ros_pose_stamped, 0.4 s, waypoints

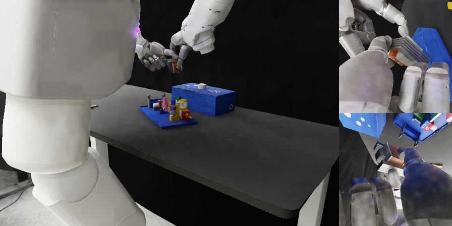R 456 -3 209, 38 33 -87, -55 -67 -50, 46, tips -46 -72 198, -43 -126 198, -19 -80 97, 0 -82 92, 20 -87 81. L 452 10 196, 6 -95 -32, 51 30 -81, 59, tips -50 68 199, -49 137 200, -17 78 100, 1 80 93, 21 82 84. Camera -416 -699 347, 73 62 -30, 65 -76 0
right_pose: {position: {x: 0.4561, y: -0.0029, z: 0.2093}, orientation: {x: -0.905, y: 0.337, z: -0.122, w: 0.228}}
right_gripper: {position: 0.0459}
right_thumb: {thumb_x: -0.0465, thumb_y: -0.0716, thumb_z: 0.1981}
right_index: {index_x: -0.0428, index_y: -0.1264, index_z: 0.1977}
right_middle: {middle_x: -0.0192, middle_y: -0.0798, middle_z: 0.0966}
right_ring: {ring_x: 0.0003, ring_y: -0.0820, ring_z: 0.0924}
right_little: {little_x: 0.0200, little_y: -0.0874, little_z: 0.0809}
left_pose: {position: {x: 0.4520, y: 0.0101, z: 0.1962}, orientation: {x: 0.196, y: 0.787, z: -0.557, w: 0.178}}
left_gripper: {position: 0.0585}
left_thumb: {thumb_x: -0.0499, thumb_y: 0.0678, thumb_z: 0.1995}
left_index: {index_x: -0.0488, index_y: 0.1371, index_z: 0.1998}
left_middle: {middle_x: -0.0166, middle_y: 0.0782, middle_z: 0.1003}
left_ring: {ring_x: 0.0012, ring_y: 0.0796, ring_z: 0.0930}
left_little: {little_x: 0.0208, little_y: 0.0824, little_z: 0.0841}

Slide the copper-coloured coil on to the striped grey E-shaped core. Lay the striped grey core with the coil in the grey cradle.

right_pose: {position: {x: 0.4431, y: -0.0153, z: 0.2418}, orientation: {x: -0.905, y: 0.338, z: -0.123, w: 0.228}}
right_gripper: {position: 0.0480}
right_thumb: {thumb_x: -0.0464, thumb_y: -0.0717, thumb_z: 0.1981}
right_middle: {middle_x: -0.0192, middle_y: -0.0799, middle_z: 0.0965}
right_little: {little_x: 0.0200, little_y: -0.0875, little_z: 0.0809}
left_gripper: {position: 0.0155}
left_ring: {ring_x: 0.0012, ring_y: 0.0797, ring_z: 0.0929}
